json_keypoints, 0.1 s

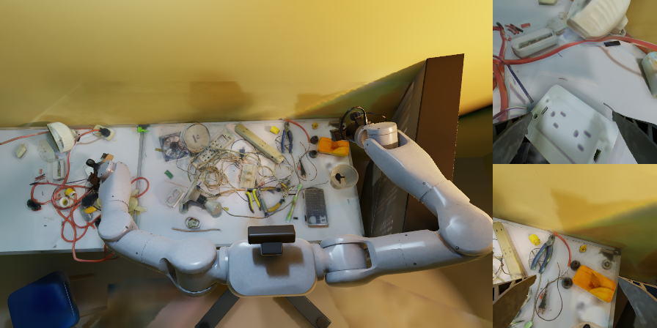R 459 -300 325, 55 15 -82, 25 -97 -1, 82. L 427 717 66, 33 65 -68, 90 -44 1, 81. Camera 7 51 1341, 31 0 -95, -3 -100 -2
{"right": {"points": [393.0, -317.5, 423.7, 445.7, -250.3, 325.2, 471.3, -349.0, 324.3]}, "left": {"points": [387.3, 639.0, 147.9, 472.1, 695.1, 66.5, 381.0, 739.5, 65.2]}}

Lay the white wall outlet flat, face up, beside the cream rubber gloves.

{"left": {"points": [385.5, 639.9, 145.8, 470.6, 695.6, 64.1, 378.7, 740.5, 63.1]}}
